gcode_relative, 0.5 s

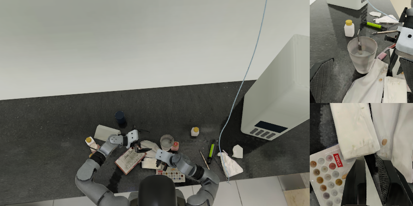R 226 -39 44, 17 44 -88, 93 -37 0, 13. L 304 31 165, 10 -94 -32, -99 -12 2, 81. Camera 14 17 1084, 48 -2 -88, -3 -100 1

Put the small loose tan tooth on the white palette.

T1 G91 G1 X16.0 Y6.0 Z-1.0 A-2.1 B0.3 C-6.2 S13.6
T2 G91 G1 X-3.9 Y25.2 Z12.2 A-0.5 B-0.2 C-0.9 S81.8
